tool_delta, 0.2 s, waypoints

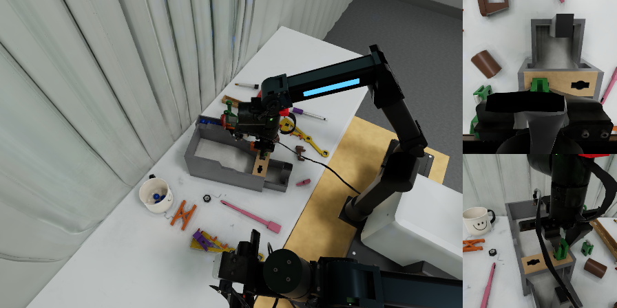R 100 746 469, 1 100 0, -26 0 -97, 22. L -35 592 74, -85 51 14, -17 -2 -99, 44. Camera 874, -1 86 52, 100 1 0

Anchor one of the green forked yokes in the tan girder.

R500500500500500500478 L500500500500500500501
